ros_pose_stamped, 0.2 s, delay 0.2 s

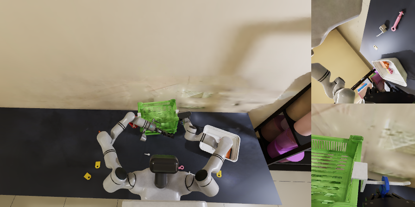R 532 -189 224, 74 0 -68, 15 -98 16, 12. L 309 -75 336, -25 -90 -36, 63 13 -77, 28. Camera -126 14 1422, 54 2 -84, 3 -100 -1
right_pose: {position: {x: 0.5320, y: -0.1892, z: 0.2244}, orientation: {x: 0.910, y: 0.103, z: 0.399, w: 0.043}}
right_gripper: {position: 0.0118}
left_pose: {position: {x: 0.3087, y: -0.0753, z: 0.3355}, orientation: {x: 0.348, y: 0.746, z: -0.559, w: 0.095}}
left_gripper: {position: 0.0279}

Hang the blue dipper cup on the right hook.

right_pose: {position: {x: 0.5321, y: -0.1889, z: 0.2238}, orientation: {x: 0.911, y: 0.103, z: 0.396, w: 0.043}}
right_gripper: {position: 0.0232}
left_pose: {position: {x: 0.3087, y: -0.0753, z: 0.3355}, orientation: {x: 0.348, y: 0.747, z: -0.559, w: 0.095}}
left_gripper: {position: 0.0284}
